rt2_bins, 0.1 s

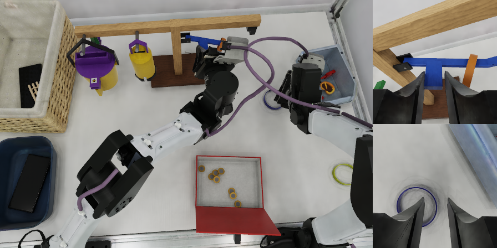R 410 -332 37, 67 -27 -69, -37 -93 1, 29. L 496 -76 180, 100 3 1, 3 -94 -34, 25. Camera 68 -4 811, 33 -1 -94, -7 -100 -1

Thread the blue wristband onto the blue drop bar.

0 128 128 128 128 128 128 161 128 128 128 128 128 128 255
